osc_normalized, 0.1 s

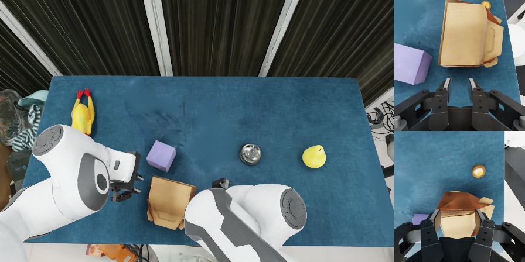R 313 -1 126, 12 46 -88, -96 27 1, 52. L 360 200 123, -5 -30 -95, -99 11 2, 27. Camera 215 13 890, 38 2 -92, 4 -100 0

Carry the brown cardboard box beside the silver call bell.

[-0.001, 0.000, 0.002, 0.000, 0.000, 0.000, -0.22, 0.000, 0.000, 0.000, 0.000, 0.000, 0.000, 0.36]
